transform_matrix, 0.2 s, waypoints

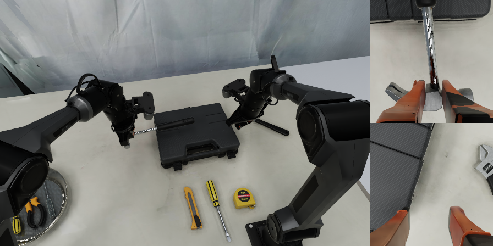R 343 -320 105, 16 -2 -99, 33 -94 8, 41. L 361 49 129, 6 -9 -99, -100 3 -6, 19. Camera -92 -15 717, 60 -15 -78, -21 -98 2
right matrix: 0.929 0.332 0.164 0.343 0.340 -0.940 -0.022 -0.320 0.147 0.076 -0.986 0.105; gripper: 0.041
left matrix: -0.034 -0.998 0.060 0.361 -0.996 0.028 -0.090 0.049 0.088 -0.063 -0.994 0.129; gripper: 0.019

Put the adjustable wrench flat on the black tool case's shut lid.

right matrix: 0.899 0.421 0.122 0.354 0.425 -0.905 -0.011 -0.341 0.106 0.061 -0.992 0.105; gripper: 0.042
left matrix: -0.031 -0.997 0.071 0.362 -0.994 0.023 -0.106 0.016 0.104 -0.074 -0.992 0.125; gripper: 0.000
